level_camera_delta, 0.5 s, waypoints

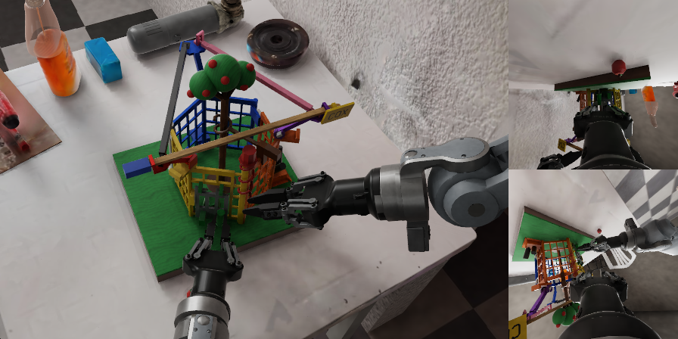R 47 650 395, -89 44 12, -28 -33 -90, 24. L 1 770 440, 8 25 97, -99 -4 9, 12. Camera 845, 6 81 58, 100 -8 0

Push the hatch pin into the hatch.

R500500500500500500501 L501501497501500500512
